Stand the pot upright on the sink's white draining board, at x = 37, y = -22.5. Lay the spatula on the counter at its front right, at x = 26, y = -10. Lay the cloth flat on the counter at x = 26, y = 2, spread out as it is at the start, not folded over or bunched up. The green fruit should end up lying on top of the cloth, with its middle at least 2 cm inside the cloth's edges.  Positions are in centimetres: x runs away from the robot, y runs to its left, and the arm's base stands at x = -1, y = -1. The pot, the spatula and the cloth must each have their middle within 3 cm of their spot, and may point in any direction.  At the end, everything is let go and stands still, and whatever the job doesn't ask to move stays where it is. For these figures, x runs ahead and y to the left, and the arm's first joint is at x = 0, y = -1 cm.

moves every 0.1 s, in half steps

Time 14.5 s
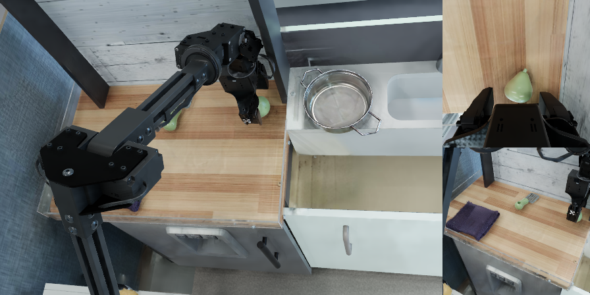C560 R471667348499600500480500402056

R499534497
R499524497
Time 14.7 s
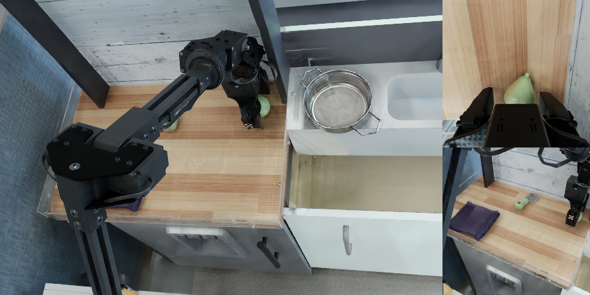C560 R471670348499600500480500402056

R501514498499498502494
R500506500499498502494
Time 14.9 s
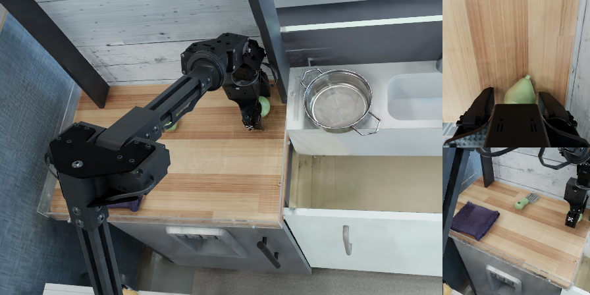C560 R470671348499600499480499402052

R500502500502498501487
R500500500502500501487
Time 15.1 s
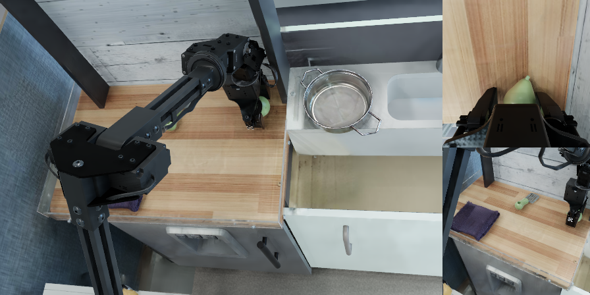C560 R470671348498600500480499402043

R502498501500500500487
R501498498500500500487
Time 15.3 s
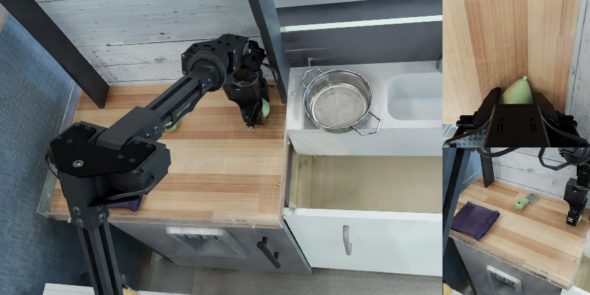C560 R470671348498600500480500402035

R501498498500500500487
R501498498500500500487
